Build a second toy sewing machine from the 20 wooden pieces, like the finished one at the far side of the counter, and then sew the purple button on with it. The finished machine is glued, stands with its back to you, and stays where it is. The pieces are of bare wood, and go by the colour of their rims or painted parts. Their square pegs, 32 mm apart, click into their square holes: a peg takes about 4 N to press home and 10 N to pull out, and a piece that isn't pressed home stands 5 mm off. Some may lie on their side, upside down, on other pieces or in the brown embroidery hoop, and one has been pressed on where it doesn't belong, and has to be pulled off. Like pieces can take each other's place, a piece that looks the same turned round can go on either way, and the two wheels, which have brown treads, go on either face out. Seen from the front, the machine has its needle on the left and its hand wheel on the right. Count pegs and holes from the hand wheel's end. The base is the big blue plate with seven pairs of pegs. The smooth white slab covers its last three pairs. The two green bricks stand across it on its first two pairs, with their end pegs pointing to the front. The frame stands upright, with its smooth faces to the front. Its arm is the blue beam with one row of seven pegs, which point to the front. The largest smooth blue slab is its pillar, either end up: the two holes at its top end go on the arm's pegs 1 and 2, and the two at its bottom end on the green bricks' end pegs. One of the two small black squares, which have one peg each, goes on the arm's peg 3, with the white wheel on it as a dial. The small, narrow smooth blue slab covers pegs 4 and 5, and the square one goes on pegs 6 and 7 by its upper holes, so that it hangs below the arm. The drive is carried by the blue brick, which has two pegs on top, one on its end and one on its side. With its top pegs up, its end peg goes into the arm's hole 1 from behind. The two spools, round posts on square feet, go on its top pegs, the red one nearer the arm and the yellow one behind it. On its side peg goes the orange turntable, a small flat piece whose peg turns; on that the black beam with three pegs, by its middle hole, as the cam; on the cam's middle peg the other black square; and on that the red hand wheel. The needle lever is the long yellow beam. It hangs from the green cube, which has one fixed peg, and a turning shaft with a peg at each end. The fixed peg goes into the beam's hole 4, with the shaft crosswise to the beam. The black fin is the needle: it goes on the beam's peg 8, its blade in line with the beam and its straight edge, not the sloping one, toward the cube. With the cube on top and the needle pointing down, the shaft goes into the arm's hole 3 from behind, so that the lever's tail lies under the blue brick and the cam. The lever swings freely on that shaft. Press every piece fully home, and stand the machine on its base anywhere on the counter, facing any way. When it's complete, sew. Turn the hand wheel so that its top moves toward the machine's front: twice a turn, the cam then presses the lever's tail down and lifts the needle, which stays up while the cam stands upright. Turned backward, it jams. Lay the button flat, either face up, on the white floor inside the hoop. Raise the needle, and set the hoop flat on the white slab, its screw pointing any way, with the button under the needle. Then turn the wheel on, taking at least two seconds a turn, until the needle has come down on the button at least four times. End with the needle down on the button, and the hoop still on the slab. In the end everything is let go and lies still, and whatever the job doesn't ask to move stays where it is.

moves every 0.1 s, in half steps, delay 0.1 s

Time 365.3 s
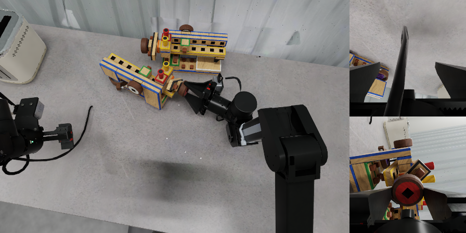C568 R505657336413500550503400504051 L418647294505591541401509493092

R502498498618500434490
R502498498618500432490
R502498498618500432490
R502500498618500432490
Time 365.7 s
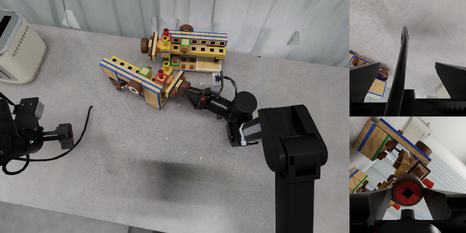C568 R505657336413500550466428440051 L418647294505591541401509493092

R500500498618500432490
R500500498616500432490
R500500498616500432490
R500500498616498432490
